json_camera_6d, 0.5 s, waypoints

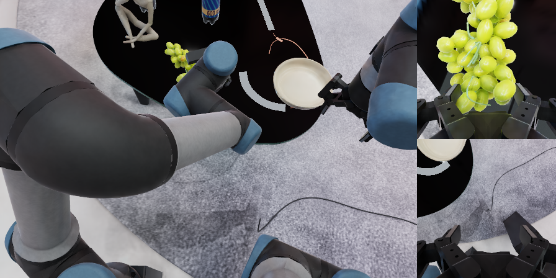R 276 -31 641, -1 41 91, 74 62 -27, 85. L -15 -147 977, -15 11 98, 94 -30 18, 75. Camera 882, 2 -43 -90
{"right": {"position": [0.276, -0.031, 0.641], "rotation": [0.677, -0.666, 0.313, 0.736, 0.620, -0.272], "gripper": 0.085}, "left": {"position": [-0.015, -0.147, 0.977], "rotation": [-0.319, -0.946, 0.061, 0.936, -0.304, 0.178], "gripper": 0.075}}

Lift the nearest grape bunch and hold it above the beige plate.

{"right": {"position": [0.276, -0.031, 0.641], "rotation": [0.677, -0.666, 0.313, 0.736, 0.620, -0.272], "gripper": 0.085}, "left": {"position": [-0.016, -0.146, 0.978], "rotation": [-0.320, -0.945, 0.064, 0.936, -0.305, 0.174], "gripper": 0.015}}
